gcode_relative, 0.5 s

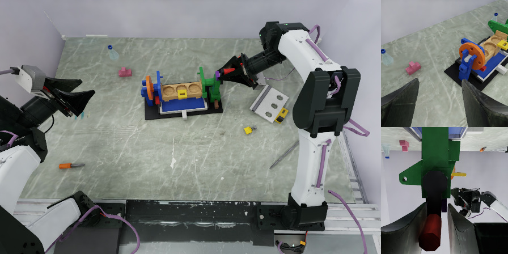R 440 -102 143, -11 78 -61, -99 -13 1, 25. L 332 305 226, 80 -60 -3, -59 -80 2, 55. Camera 1 -1 720, 39 1 -92, 1 -100 0

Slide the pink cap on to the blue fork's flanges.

T1 G91 G1 X2.3 Y-2.9 Z33.8 A0.0 B-0.6 C0.5 S69.1
T2 G91 G1 X87.4 Y-16.5 Z-64.7 A10.9 B21.4 C21.1 S37.7
